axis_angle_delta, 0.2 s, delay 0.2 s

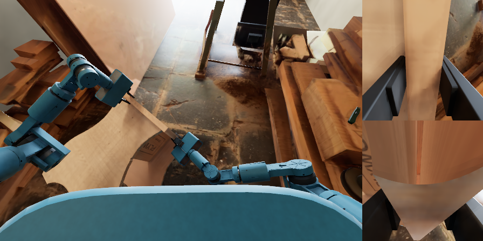R 489 26 525, 77 50 -40, 63 -65 42, 29. L 610 248 703, 35 -24 -91, 68 -60 42, 28. Base. Camera 65 -1 1262, 59 -1 -81, -2 -100 -1

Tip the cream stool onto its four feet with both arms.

right position: -0.6 0.7 0.7; rotation: -0.59 -0.81 0.06 1.3; gripper: 1.7
left position: -0.8 0.8 0.5; rotation: -0.81 -0.59 0.05 1.0; gripper: 1.7
base: 0.0 0.0 0.0
